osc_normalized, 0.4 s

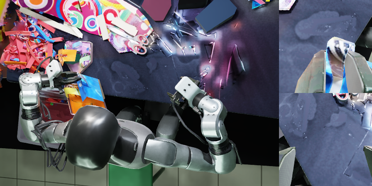R 197 -145 198, 31 72 -62, 85 -50 -17, 65. L 175 234 195, 28 -70 -65, -76 -58 30, 16. Camera 181 -173 934, -4 21 -98, 16 -96 -21

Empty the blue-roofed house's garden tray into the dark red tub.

[0.000, 0.000, 0.000, 0.000, 0.000, 0.000, -0.59, -0.189, 0.125, -0.037, 0.422, 0.166, -0.084, 1.00]
